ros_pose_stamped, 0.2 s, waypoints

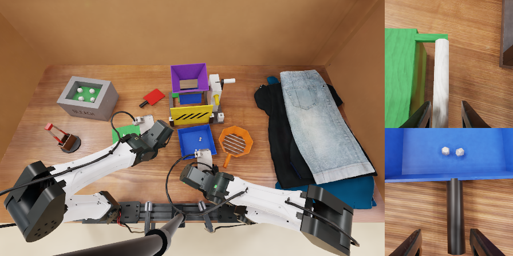R 160 -87 48, 58 13 -81, 17 -99 -4, 39. L 281 115 97, 63 16 -76, 26 -96 1, 26. Camera -48 -50 805, 46 0 -89, 0 -100 0
right_pose: {position: {x: 0.1602, y: -0.0867, z: 0.0482}, orientation: {x: -0.947, y: -0.074, z: -0.308, w: 0.045}}
right_gripper: {position: 0.0394}
left_pose: {position: {x: 0.2809, y: 0.1148, z: 0.0973}, orientation: {x: -0.931, y: -0.127, z: -0.341, w: 0.039}}
left_gripper: {position: 0.0264}

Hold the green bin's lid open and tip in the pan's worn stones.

right_pose: {position: {x: 0.1612, y: -0.0934, z: 0.0303}, orientation: {x: -0.951, y: -0.089, z: -0.296, w: 0.028}}
right_gripper: {position: 0.0404}
left_pose: {position: {x: 0.2838, y: 0.1196, z: 0.0825}, orientation: {x: -0.935, y: -0.120, z: -0.331, w: 0.047}}
left_gripper: {position: 0.0269}
